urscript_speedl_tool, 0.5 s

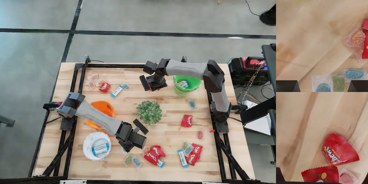R 139 984 505, -10 99 5, -38 -8 92, 47. L -74 984 105, 10 99 -6, 68 -12 -72, 23. Camera 1045, -1 91 41, 100 1 0

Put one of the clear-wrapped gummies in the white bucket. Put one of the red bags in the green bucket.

speedl(in_tool([0.000, -0.002, 0.002, -0.01, 0.00, 0.00]), a=5) # right
rq_move(107) # right
speedl(in_tool([0.003, -0.003, 0.002, 0.00, 0.00, -0.02]), a=5) # left
rq_move(191) # left
